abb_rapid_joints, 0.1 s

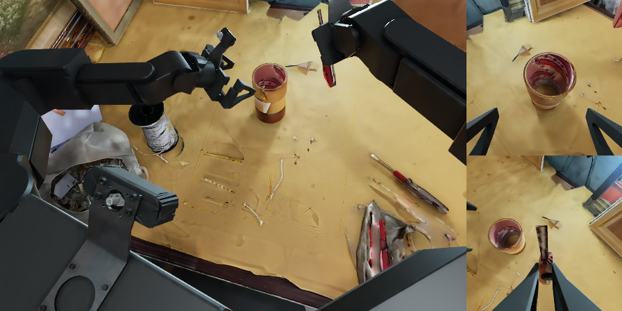R joints -101 34 100 -94 -93 -9 44, 663 -62 286, 50 46 -73, 76 -64 12, 14. L joints 65 -45 -78 115 73 35 -39, 600 109 172, 65 -45 -62, -55 -84 3, 99. Torso joints 20. Base. Camera 169 -177 759, 37 31 -88, 47 -88 -11
T_ROB_R: MoveAbsJ [-101.4,34.4,100.2,-94.1,-93.1,-9.0,44.3], vmax, fine, tool0;
T_ROB_R: g_MoveTo 14.3;
T_ROB_L: MoveAbsJ [65.2,-45.2,-78.2,115.3,72.8,34.8,-38.9], vmax, fine, tool0;
T_ROB_L: g_MoveTo 98.7;
Set_torso [20.0];
Set_base [0.0,0.0,0.0];

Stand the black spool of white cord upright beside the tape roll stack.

T_ROB_R: MoveAbsJ [-100.5,30.2,98.4,-93.7,-92.6,-12.0,45.5], vmax, fine, tool0;
T_ROB_R: g_MoveTo 0.0;
T_ROB_L: MoveAbsJ [67.4,-46.8,-78.2,117.7,75.0,38.0,-44.3], vmax, fine, tool0;
T_ROB_L: g_MoveTo 100.0;
